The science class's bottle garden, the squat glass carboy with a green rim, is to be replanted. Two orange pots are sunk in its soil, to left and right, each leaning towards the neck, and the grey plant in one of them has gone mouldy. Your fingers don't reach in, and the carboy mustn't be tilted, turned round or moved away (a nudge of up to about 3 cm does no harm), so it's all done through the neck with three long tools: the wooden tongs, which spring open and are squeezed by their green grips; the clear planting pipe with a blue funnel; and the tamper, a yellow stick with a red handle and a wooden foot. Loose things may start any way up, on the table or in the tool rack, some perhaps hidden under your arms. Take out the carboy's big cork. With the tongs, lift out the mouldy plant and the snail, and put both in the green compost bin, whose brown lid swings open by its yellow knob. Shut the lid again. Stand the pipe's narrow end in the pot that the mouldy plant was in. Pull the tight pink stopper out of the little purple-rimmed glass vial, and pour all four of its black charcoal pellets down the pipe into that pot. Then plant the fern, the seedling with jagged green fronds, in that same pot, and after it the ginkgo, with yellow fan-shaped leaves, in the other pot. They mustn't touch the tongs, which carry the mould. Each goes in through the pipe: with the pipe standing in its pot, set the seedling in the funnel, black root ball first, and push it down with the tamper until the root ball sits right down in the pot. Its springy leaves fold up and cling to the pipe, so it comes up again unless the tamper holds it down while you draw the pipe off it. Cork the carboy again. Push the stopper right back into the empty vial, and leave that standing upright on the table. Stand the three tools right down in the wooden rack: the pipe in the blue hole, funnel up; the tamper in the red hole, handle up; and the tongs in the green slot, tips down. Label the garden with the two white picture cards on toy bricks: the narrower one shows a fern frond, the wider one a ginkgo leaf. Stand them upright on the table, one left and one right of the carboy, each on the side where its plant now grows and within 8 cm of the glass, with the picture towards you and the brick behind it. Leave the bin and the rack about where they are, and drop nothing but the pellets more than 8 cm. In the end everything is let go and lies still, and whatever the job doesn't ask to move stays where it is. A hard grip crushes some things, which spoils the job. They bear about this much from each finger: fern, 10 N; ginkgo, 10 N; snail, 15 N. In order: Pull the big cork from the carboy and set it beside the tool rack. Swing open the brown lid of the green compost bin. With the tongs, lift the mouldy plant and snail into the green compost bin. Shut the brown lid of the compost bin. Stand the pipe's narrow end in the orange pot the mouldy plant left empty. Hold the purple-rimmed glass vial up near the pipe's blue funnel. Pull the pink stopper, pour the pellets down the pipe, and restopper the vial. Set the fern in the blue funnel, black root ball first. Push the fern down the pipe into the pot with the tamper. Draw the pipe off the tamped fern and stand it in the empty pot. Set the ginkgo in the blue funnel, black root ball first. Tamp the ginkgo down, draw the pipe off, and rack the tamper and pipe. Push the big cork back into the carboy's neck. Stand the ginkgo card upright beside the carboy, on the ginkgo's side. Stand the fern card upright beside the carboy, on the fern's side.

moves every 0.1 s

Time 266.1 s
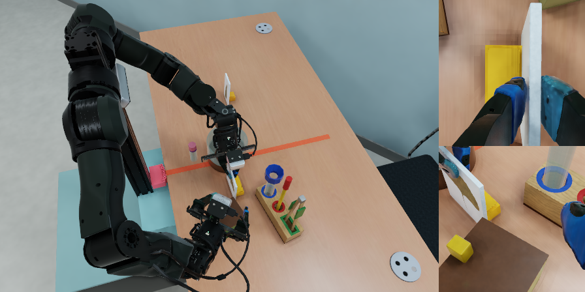C555 R510687337542533585590500456080e459625288 L512709366514586451404500472005e463650421

L497501498
L497501498
L497501498
L497502498
L498501498
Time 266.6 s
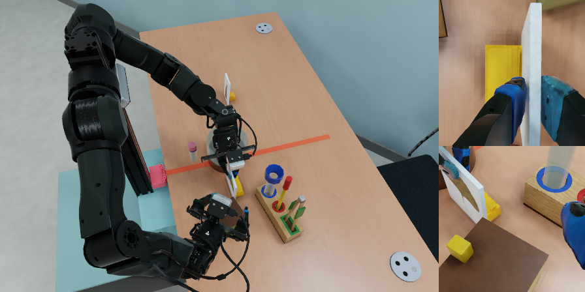C555 R510687337542533585590500456080e459625288 L511709365514586451404500473005e463650421

L498501500
hold
hold
L499501501500500500520
L499501500500500500520
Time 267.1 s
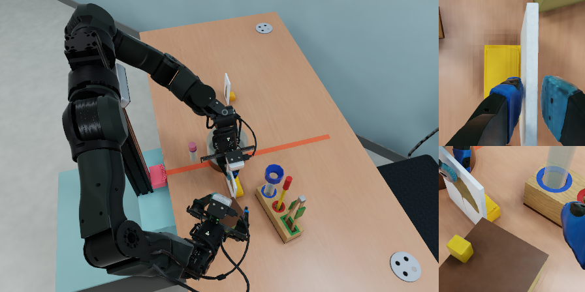C555 R510687337542533585590500456080e459625288 L511709365513586451404499473015e463650421

L500501501500500500515
L502499501
hold
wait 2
L498480511
